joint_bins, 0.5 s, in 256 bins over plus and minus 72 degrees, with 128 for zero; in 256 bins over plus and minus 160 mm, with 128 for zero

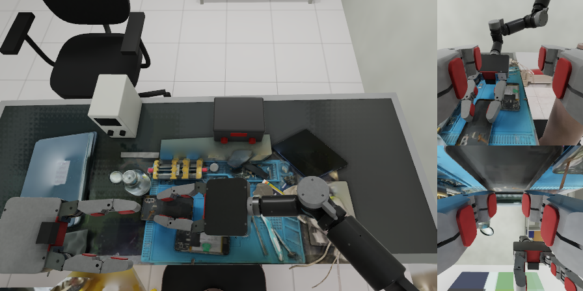R joints -67 108 -116 46 73 -53 -96, 378 134 31, 3 95 -32, -100 4 2, 48. L joints -91 -59 98 -89 -118 84 93, 298 147 203, 0 -100 -6, -100 0 -2, 99. Torso joints 77. Base. Camera 278 -53 732, 39 2 -92, 1 -100 -2

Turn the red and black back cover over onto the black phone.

128 128 128 129 128 128 129 226 128 128 128 128 128 128 128 227 128 128 128 128
